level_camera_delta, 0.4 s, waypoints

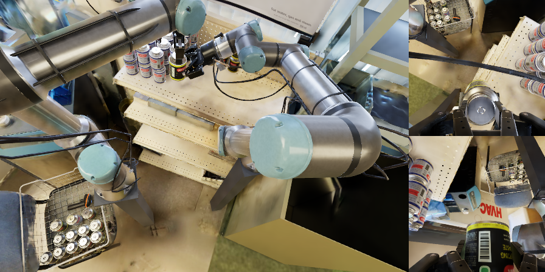R -36 595 617, -84 53 -12, 14 0 -99, 68. L -34 534 618, 0 100 0, -14 0 99, 44. Camera 876, 10 87 48, 99 -11 0

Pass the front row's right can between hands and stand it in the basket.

R530480500500500500520 L470480500500500500476
